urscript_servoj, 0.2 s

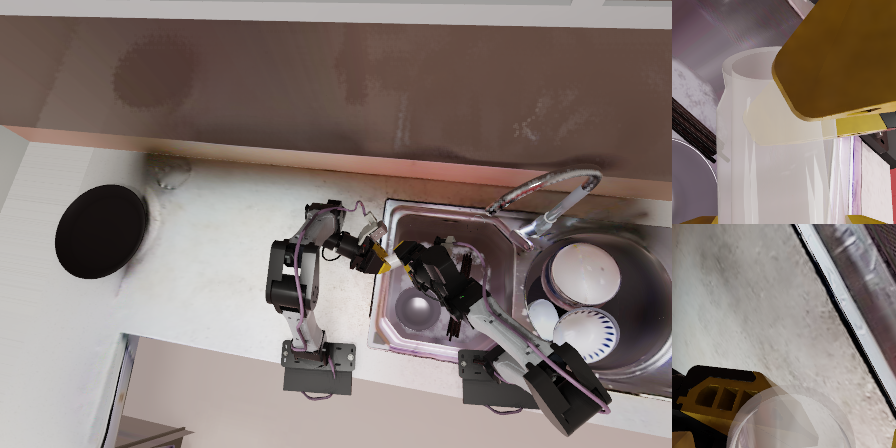R joints 39 71 29 4 -10 91, 247 7 305, 49 62 -62, -50 -39 -78, 59. L joints -7 112 63 -69 65 66, 237 52 298, -30 -88 -37, -64 -10 76, 37. Camera 2 -2 1373, 30 17 -94, 6 -99 -16
servoj([0.6818, 1.2445, 0.5059, 0.0638, -0.1768, 1.5815]) # right
rq_move(95) # right
servoj([-0.1140, 1.9518, 1.0974, -1.2112, 1.1329, 1.1444]) # left
rq_move(156) # left

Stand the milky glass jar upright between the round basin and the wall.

servoj([0.6821, 1.2601, 0.5244, 0.0565, -0.1746, 1.5898]) # right
rq_move(118) # right
servoj([-0.1140, 1.9518, 1.0974, -1.2112, 1.1329, 1.1433]) # left
rq_move(174) # left
